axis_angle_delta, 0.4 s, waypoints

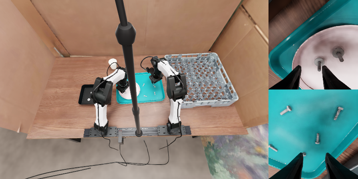R 383 -157 85, 1 3 -100, 56 -83 -2, 33. L 322 108 56, -5 8 -100, 83 -56 -9, 31. Camera -187 10 989, 49 0 -87, -2 -100 -2

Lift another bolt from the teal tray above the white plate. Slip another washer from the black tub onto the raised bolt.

right position: -0.7 -0.9 -1.6; rotation: -0.53 0.40 -0.75 3.4; gripper: 3.4
left position: 1.1 4.7 3.8; rotation: -0.52 -0.85 0.09 3.8; gripper: 3.2
